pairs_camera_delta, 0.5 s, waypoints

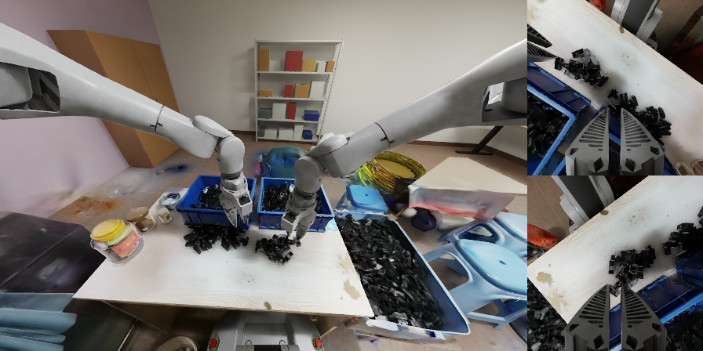R 119 240 588, -2 80 60, -79 -38 48, 25. L -99 187 598, -1 79 61, -85 31 -42, 25. Base. Camera 643, 1 -81 -59

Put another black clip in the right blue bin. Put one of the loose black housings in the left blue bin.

R: position x=-8 y=+38 z=-8 rotation rx=-1.1 ry=+1.6 rz=+0.9 grip=+1 | L: position x=+9 y=+29 z=+3 rotation rx=-0.7 ry=-11.5 rz=-8.5 grip=+1 | base forward=+0 left=+0 turn_left=+0.0
